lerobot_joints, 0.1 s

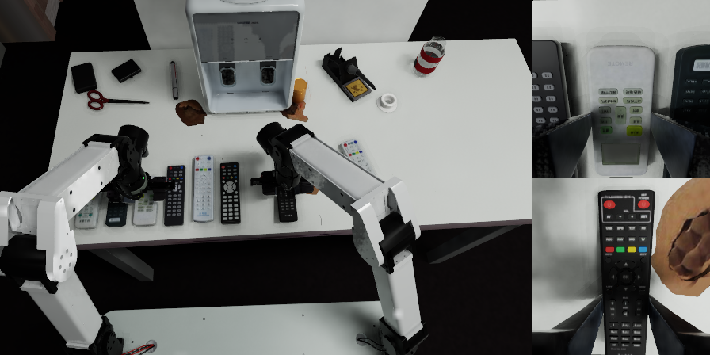R joints 31 127 97 -62 0 30, 351 -87 20, -1 -2 -100, 3 -100 2, 45. L joints -5 110 73 -52 -2 -9, 338 262 22, -2 1 -100, -2 100 1, 54. Camera -3 -4 893, 41 -4 -91, -3 -100 3
{"right_j1.pos": 30.7, "right_j2.pos": 126.6, "right_j3.pos": 96.8, "right_j4.pos": -61.6, "right_j5.pos": 0.5, "right_j6.pos": 30.0, "right_grip.pos": 51, "left_j1.pos": -5.2, "left_j2.pos": 110.2, "left_j3.pos": 72.6, "left_j4.pos": -51.9, "left_j5.pos": -1.7, "left_j6.pos": -8.7, "left_grip.pos": 62}

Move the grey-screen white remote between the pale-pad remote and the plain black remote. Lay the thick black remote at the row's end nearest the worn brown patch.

{"right_j1.pos": 30.7, "right_j2.pos": 126.3, "right_j3.pos": 97.4, "right_j4.pos": -62.5, "right_j5.pos": 0.5, "right_j6.pos": 30.0, "right_grip.pos": 64, "left_j1.pos": -5.2, "left_j2.pos": 110.4, "left_j3.pos": 72.1, "left_j4.pos": -51.2, "left_j5.pos": -1.7, "left_j6.pos": -9.2, "left_grip.pos": 76}
